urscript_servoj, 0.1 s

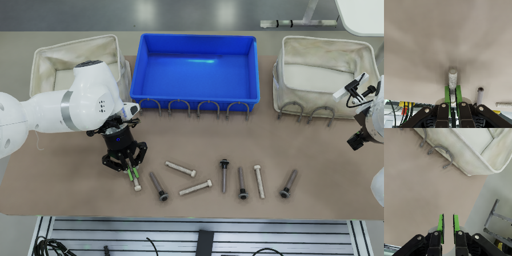R joints 29 -53 -16 -160 -40 119 3, 367 -409 190, 39 -23 -89, 47 -78 41, 16. L joints -37 -2 16 -140 -23 114 -30, 317 197 19, -45 -19 -87, 39 -92 0, 10. Camera -1 0 853, 49 3 -87, 2 -100 -2
servoj([0.5059, -0.9308, -0.2820, -2.7898, -0.6964, 2.0838, 0.0455]) # right
rq_move(207) # right
servoj([-0.6455, -0.0330, 0.2724, -2.4395, -0.3936, 1.9905, -0.5321]) # left
rq_move(227) # left

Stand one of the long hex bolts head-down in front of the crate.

rq_move(205) # right
servoj([-0.6452, -0.0655, 0.2699, -2.4290, -0.3778, 1.9586, -0.5568]) # left
rq_move(254) # left
